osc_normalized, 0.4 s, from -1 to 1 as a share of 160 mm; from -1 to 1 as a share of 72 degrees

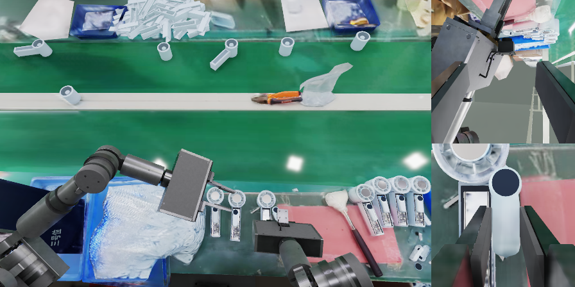R 404 -222 81, 44 -2 -90, -2 -100 1, 16. L 432 -80 206, -19 -89 -41, 98 -21 0, 39. Camera 343 -87 794, 38 7 -92, 6 -100 -6

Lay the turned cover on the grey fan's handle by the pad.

[-0.021, 0.097, -0.102, 0.000, 0.000, 0.000, 0.77, 0.000, 0.000, 0.000, 0.000, 0.000, 0.000, 0.04]
